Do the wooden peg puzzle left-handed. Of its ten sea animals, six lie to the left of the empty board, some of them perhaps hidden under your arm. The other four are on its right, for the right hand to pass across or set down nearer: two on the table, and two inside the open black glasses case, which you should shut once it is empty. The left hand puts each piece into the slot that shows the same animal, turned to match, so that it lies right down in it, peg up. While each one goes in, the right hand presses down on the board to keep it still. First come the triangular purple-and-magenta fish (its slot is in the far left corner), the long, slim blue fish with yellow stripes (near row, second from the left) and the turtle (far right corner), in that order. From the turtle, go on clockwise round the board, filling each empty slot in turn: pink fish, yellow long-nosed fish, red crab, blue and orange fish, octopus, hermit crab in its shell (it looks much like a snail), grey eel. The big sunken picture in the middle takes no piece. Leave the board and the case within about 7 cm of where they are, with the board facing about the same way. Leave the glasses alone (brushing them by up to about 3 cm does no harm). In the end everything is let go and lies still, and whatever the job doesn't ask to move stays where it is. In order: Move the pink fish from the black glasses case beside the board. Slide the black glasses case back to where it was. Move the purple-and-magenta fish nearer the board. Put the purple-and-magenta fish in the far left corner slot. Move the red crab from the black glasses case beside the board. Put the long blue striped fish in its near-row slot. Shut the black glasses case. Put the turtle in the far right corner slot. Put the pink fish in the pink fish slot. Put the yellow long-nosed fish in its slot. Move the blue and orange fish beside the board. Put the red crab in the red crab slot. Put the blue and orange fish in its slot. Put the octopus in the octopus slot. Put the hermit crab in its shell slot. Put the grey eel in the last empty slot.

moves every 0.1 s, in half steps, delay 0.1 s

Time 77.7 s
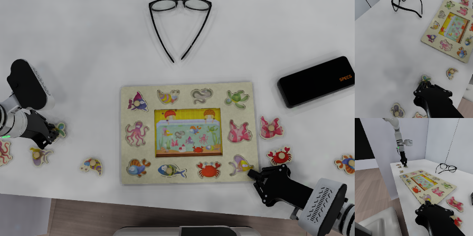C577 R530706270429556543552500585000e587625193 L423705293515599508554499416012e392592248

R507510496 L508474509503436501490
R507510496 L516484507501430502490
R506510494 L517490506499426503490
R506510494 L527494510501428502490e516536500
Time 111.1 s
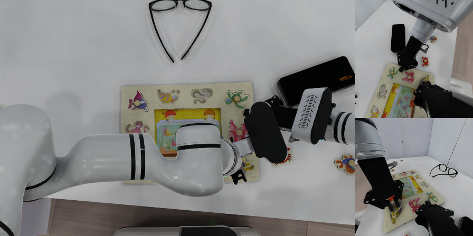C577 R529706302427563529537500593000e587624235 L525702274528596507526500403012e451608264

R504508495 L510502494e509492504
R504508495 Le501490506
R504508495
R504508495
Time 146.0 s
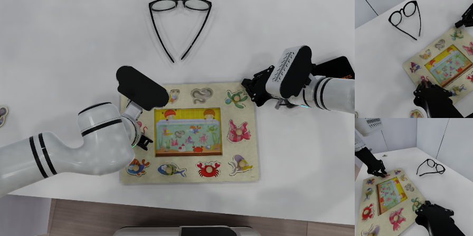C577 R529706320443575534551500586000e582622243 L470706291500598519581511443017e422614256

R505510492
R505510492
R505510492
R505510492
R505510492
R505510492 L500492500497516495509
R505510492 L500484500494532490509
R505510492 L495478503492548491506
R505510492 L492476502492564491500
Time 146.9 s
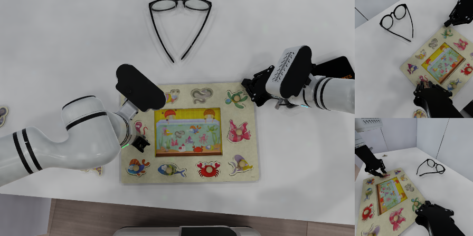C577 R529706320443575534551500586000e582622243 L470704290509599513565504424025e417610257

R505510492 L489478504495570491500
R505510492 L481484504497572495500
R505510492 L478490499499572498500e486476508
R505510492 L477492497502572499500e491484505
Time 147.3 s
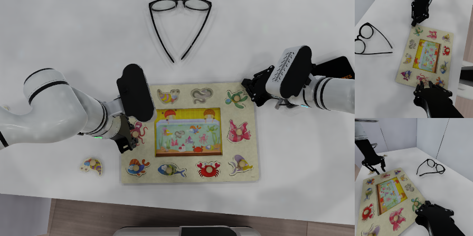C577 R529706320443575534551500586000e582622243 L467701290518598502513500401025e411603260

R505510492 L478496494499572498500
R505510492 L475498496499574498500
R505510492 L476498495499574498500
R505510492 L475500494500574500500
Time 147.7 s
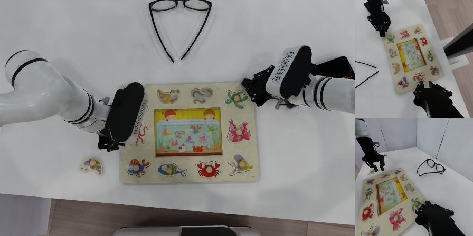C577 R529706320443575534551500586000e582622243 L463700288518598493462500407025e410600261

R505510492 L475498494500574500500
R505510492 L475498494497574499500
R505510492 L475500494497574499500
R505510492 L479500492498574501500
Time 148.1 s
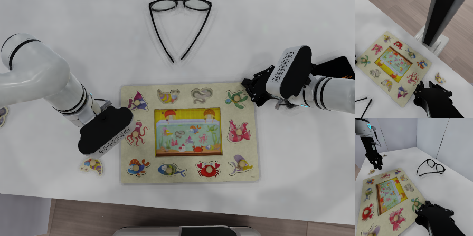C577 R529706320443575534551500586000e582622243 L457700287511598482413501450025e414597265

R505510492 L476500491498576501500
R505510492 L477500493497576499500e520504507
R505510492 L476502491498566501500e514506503
R505510492 L479502492498560501500
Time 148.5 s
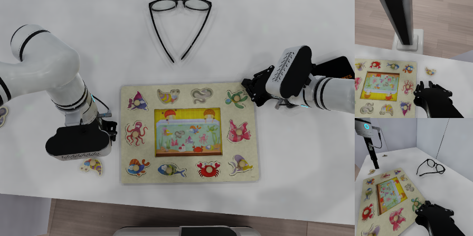C577 R529706320443575534551500586000e582622243 L451701285500598478400501503025e417597267

R505510492 L483500494500546500500
R505510492 L487500498500530500500
R505510492 L491500501501516502500
R505510492 L495500503
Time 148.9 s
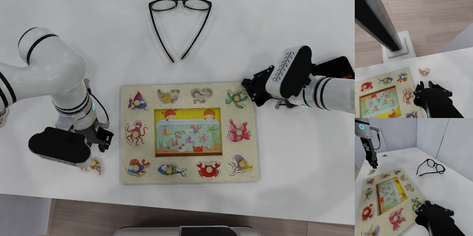C577 R529706320443575534551500586000e582622243 L448701283495598479404501528025e418597267

R505510492
R505510492
R505510492
R505510492
R505510492
R505510492
R505510492
R505510492 L494510478500498500500
R505510492 L487520459
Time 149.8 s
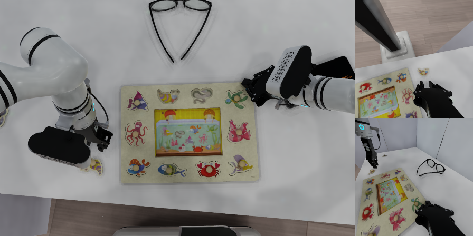C577 R529706320443575534551500586000e582622243 L448701283494598480404500528025e417597267

R505510492 L486528457
R505510492 L489528469499498498500
R505510492 L495524480
R505510492 L498522485
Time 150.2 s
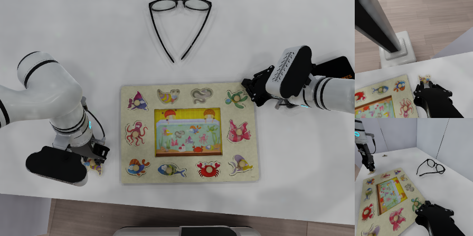C577 R529706320443575534551500586000e582622243 L446706276494598479404500527025e414599264

R505510492 L502512492500500500476
R505510492 L500504496500500500476
R505510492 L502502499500500500487
R505510492 L502502499500500500490
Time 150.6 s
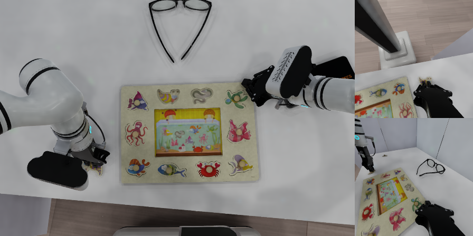C577 R529706320443575534551500586000e582622243 L446708275494598479404500527012e414601263

R505510492 L501502497500500500490
R505510492 L501500497499500498490
R505510492
R505510492
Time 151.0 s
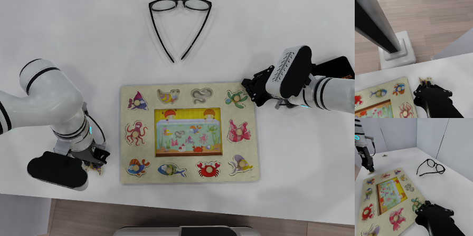C577 R529706320443575534551500586000e582622243 L446708275495598479404501527012e414600263

R505510492
R505510492
R505510492
R505510492
R505510492
R505510492
R505510492 L504480502500492500490
R505510492 L506460506500484500490
R505510492 L515462517499458503490
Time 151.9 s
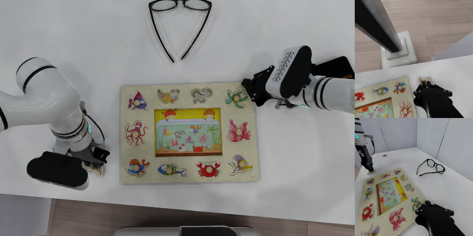C577 R529706320443575534551500586000e582622243 L447704275497598478402501521012e413600263

R505510492 L524472525499436503490
R505510492 L535484531500428500490
R505510492 L536494532500422500490
R505510492 L537500531500422500490
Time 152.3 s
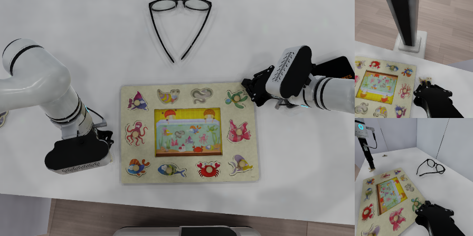C577 R529706320443575534551500586000e582622243 L453700282507598479406500466012e412599263

R505510492 L538500529499422498490
R505510492 L538500529500422500490
R505510492 L535502528500422500490e499526482
R505510492 L537500527502424499490e499528479
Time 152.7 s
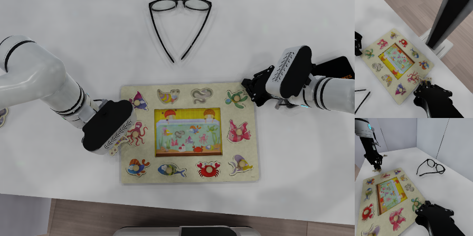C577 R529706320443575534551500586000e582622243 L460700289518598487443500418012e412601261

R505510492 L532502523500424500490
R505510492 L536500525499424498490
R505510492 L534500526500424500490
R505510492 L534500526502424499490
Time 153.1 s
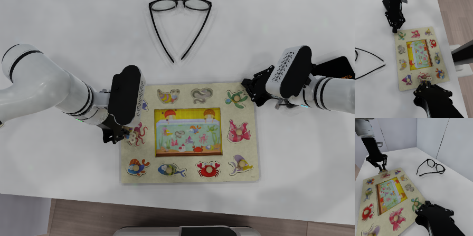C577 R529706320443575534551500586000e582622243 L466700294522598499501499400012e413606258

R505510492 L537500527502426499490
R505510492 L537500527500426500490
R505510492 L539500526500424500490
R505510492 L541498529503424501490e557538494
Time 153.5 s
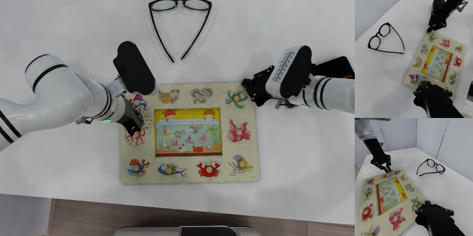C577 R529706320443575534551500586000e582622243 L473701300518598512558499419012e419611257

R505510492 L541498529503426501490e568534497
R505510492 L544500527500426500490
R505510492 L544500532500426500490
R505510492 L544504527500432500490
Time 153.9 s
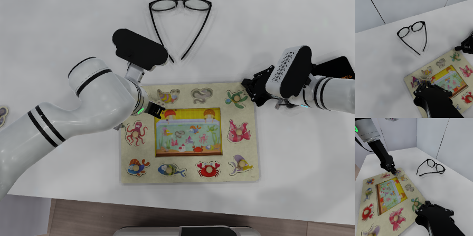C577 R529706320443575534551500586000e582622243 L479701306510598520591499459012e430615257

R505510492 L541510522501440502490
R505510492 L532516518501462502490
R505510492 L530518515500482500490e545480517
R505510492 L517510509500492500490e521482515
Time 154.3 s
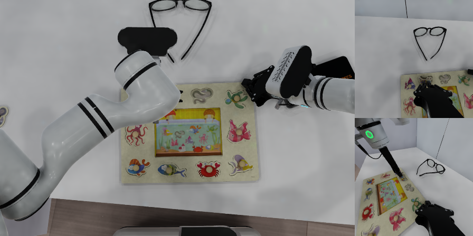C577 R529706320443575534551500586000e582622243 L485705311501598521600500498012e445615260

R505510492 L510500506
R505510492
R505510492
R505510492
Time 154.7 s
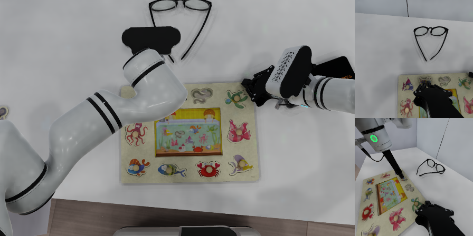C577 R529706320443575534551500586000e582622243 L487705312501598522600500498012e447613261

R505510492
R505510492
R505510492
R505510492
R505510492 L499502498507500508490
R505510492 L498504497512498516490
R505510492 L506506494510500513490
R505510492 L505506497508502509490
R505510492 L499504498503502505490e503486512
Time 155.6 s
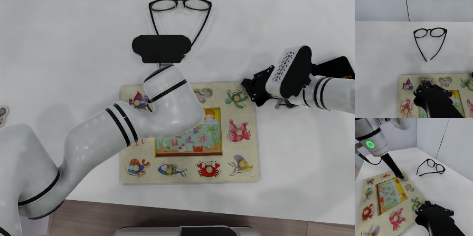C577 R529706320443575534551500586000e582622243 L486706312492595529600509500012e450613260

R505510492 L502504499e497482518
R505510492 L499500503
R505510492 L503500498
R505510492 L503500498500500500514
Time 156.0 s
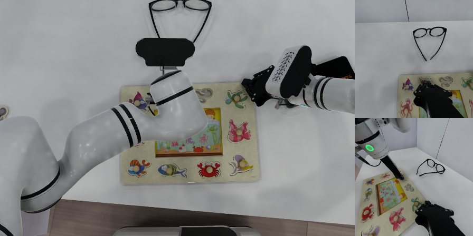C577 R529706320443575534551500586000e582622243 L487706311492595529600509499012e451612262

R505510492 L502500499499500498505
R505510492 Le496488512
R505510492 Le497488511
R505510492 L500498504
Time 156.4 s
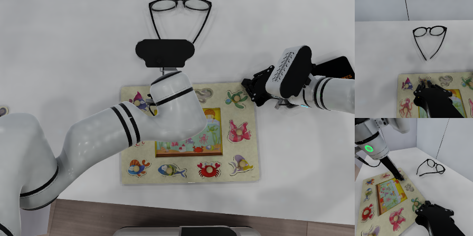C577 R529706320443575534551500586000e582622243 L487706311492595529600509499017e451611262

R505510492
R505510492 L500502496
R505510492
R505510492
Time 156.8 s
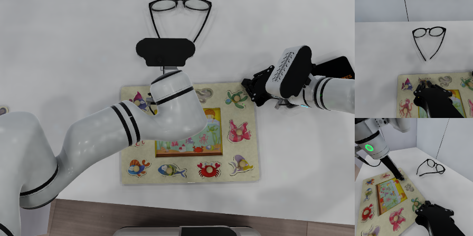C577 R529706320443575534551500586000e582622243 L487706311492595529600508499017e450611263

R505510492
R505510492
R505510492
R505510492 L491476501500500496509
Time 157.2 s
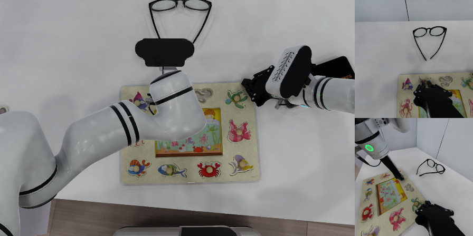C577 R529706320443575534551500586000e582622243 L487706311492595529600509499017e447610263

R505510492 L482452497500502488509
R505510492 L425468491498500489506
R505510492 L384492485497500490500
R505510492 L358504480
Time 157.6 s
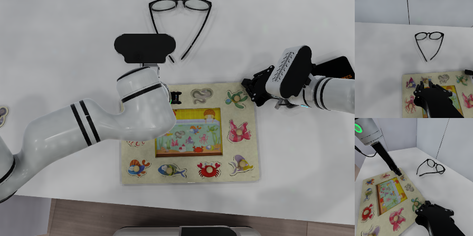C577 R529706320443575534551500586000e582622243 L477700309501596528600500496025e431610261

R505510492 L358502477500500500500
R505510492 L360504476
R505510492 L359504475497500502500
R505510492 L360502476497502502500
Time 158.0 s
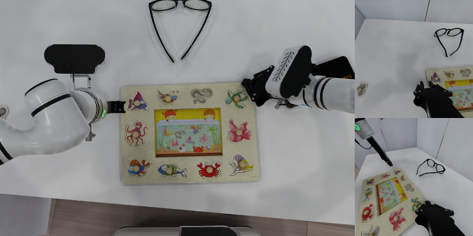C577 R529706320443575534551500586000e582622243 L453700305502596528600499494025e409608253

R505510492 L359500479e418478425
R505510492 L360500476498500501500e430478421
R505510492 L362504471497500499500
R505510492 L362502475
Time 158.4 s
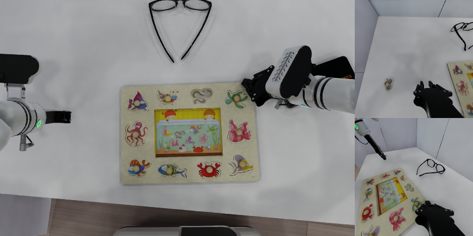C577 R529706320443575534551500586000e582622243 L422700300504596526599499490025e392601238

R505510492 L357500476498498501500
R505510492 L375500477
R505510492 L388500480500498500500e482486462
R505510492 L419502485e493498472
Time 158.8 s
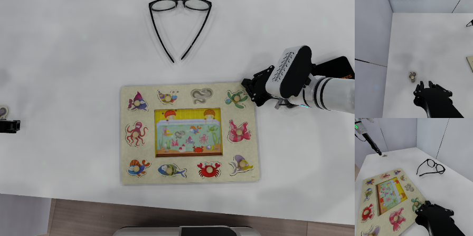C577 R529706320443575534551500586000e582622243 L399700296503597526599500488025e385595230

R505510492 L442506485
R505510492 L475504494
R505510492 L489500497
R505510492
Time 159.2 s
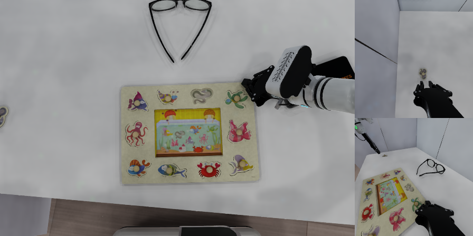C577 R529706320443575534551500586000e582622243 L390701294503597526599499489025e384595227

R505510492
R505510492
R505510492
R505510492
R505510492
R505510492 L501510521
R505510492 L502520543
R505510492 L512526547
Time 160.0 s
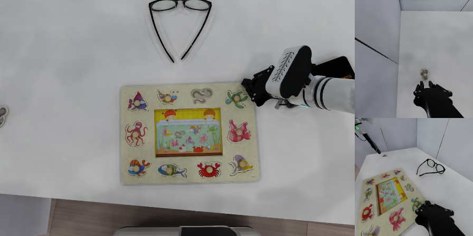C577 R529706320443575534551500586000e582622243 L388703298503597526599500490025e386596230

R505510492 L513530537
R505510492 L511526522
R505510492 L511520514
R505510492 L506512506498500501476
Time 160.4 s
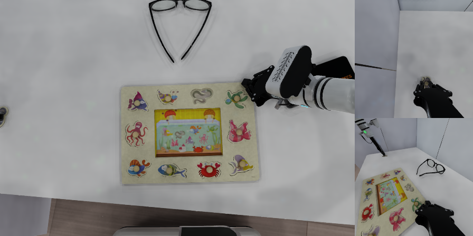C577 R529706320443575534551500586000e582622243 L389708303503597526599500490025e390600236

R505510492 L505504501498500501476
R505510492 L505500501500502500488
R505510492 L504502500499502498490
R505510492 L502502499499500498490
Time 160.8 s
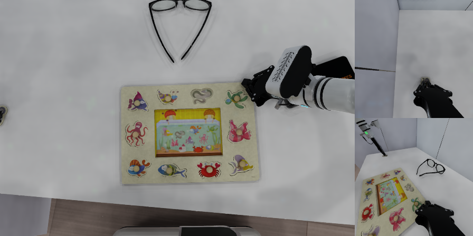C577 R529706320443575534551500586000e582622243 L390708304503597525599500489012e391601237

R505510492 L503502501500500500490
R505510492
R505510492
R505510492
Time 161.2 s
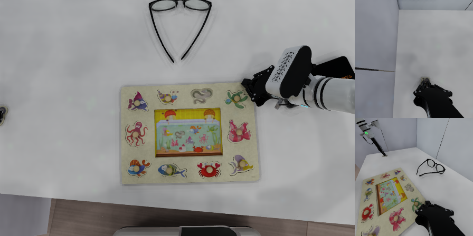C577 R529706320443575534551500586000e582622243 L390708304503597525599500489012e391601237

R505510492
R505510492
R505510492
R505510492
R505510492
R505510492 L505478497500492500490
R505510492 L508456498500484500490
R505510492 L517460497499462503490
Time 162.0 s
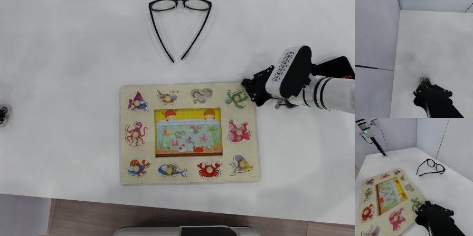C577 R529706320443575534551500586000e582622243 L392704304503597526600498496012e390600237

R505510492 L530474492499440503490
R505510492 L549488489499434503490
R505510492 L552494494499430503490
R505510492 L559498493499430503490
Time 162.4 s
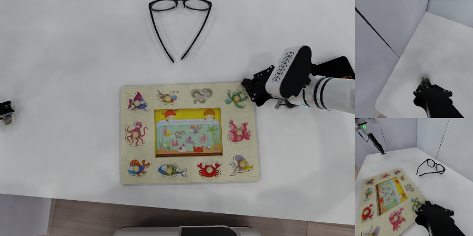C577 R529706320443575534551500586000e582622243 L400701301489597522588500548012e392601238

R505510492 L560496495501428502490e556554532
R505510492 L562498495500428500490e566554533
R505510492 L565502492500428500490
R505510492 L559508493500434500490
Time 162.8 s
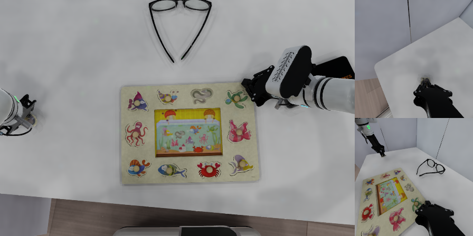C577 R529706320443575534551500586000e582622243 L412701299478597512548500588012e403610245

R505510492 L552516494500442500490
R505510492 L533526497498464501490
R505510492 L521532499500484500490
R505510492 L508524502502492499490
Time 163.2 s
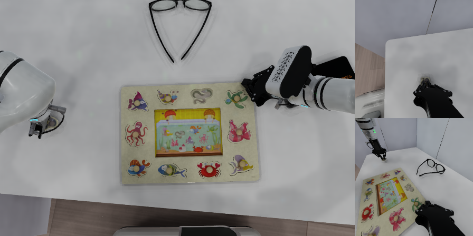C577 R529706320443575534551500586000e582622243 L419706298475597504520501598012e413614250

R505510492 L504516502
R505510492 L499506503500500500515
R505510492 L499502503501500502515
R505510492 L499500503501500502511
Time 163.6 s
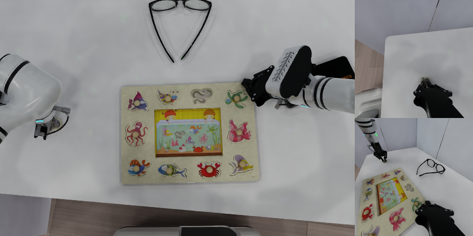C577 R529706320443575534551500586000e582622243 L420708298475597504519501598023e415615250

R505510492
R505510492
R505510492
R505510492
R505510492 L498494501500516500500
R505510492 L498488501501534502500
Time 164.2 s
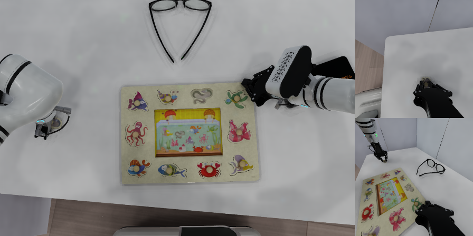C577 R529706320443575534551500586000e582622243 L420708299475597506525501597025e414615249

R505510492 L495482499503552505500
R505510492 L493480500503566505500
R505510492 L491480496503572505500e451496453
R505510492 L490482494506574506500e447492446
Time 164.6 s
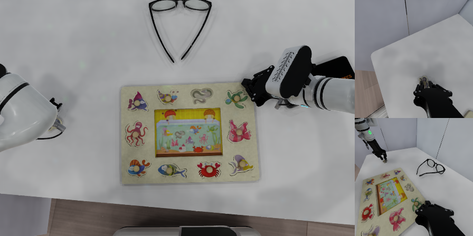C577 R529706320443575534551500586000e582622243 L420704299477596517561500579025e407613245

R505510492 L489486490508574505500
R505510492 L487486489508576505500
R505510492 L483490487507576503500
R505510492 L484492484507574500500
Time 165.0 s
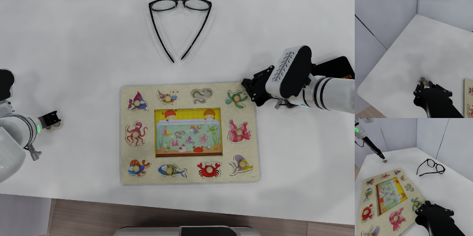C577 R529706320443575534551500586000e582622243 L420701297492594534597500524025e394606233

R505510492 L480494482507574500500e448442447
R505510492 L480496482507574500500e456436461
R505510492 L482500481506564499500
R505510492 L480498482505558497500
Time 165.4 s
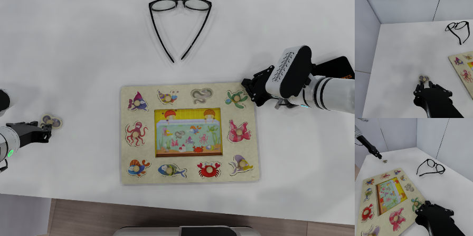C577 R529706320443575534551500586000e582622243 L418701293513592537595500468025e384594227

R505510492 L483494491505542497500
R505510492 L482490506506524499500e494456525
R505510492 L493494504503512498500
R505510492 L495496503
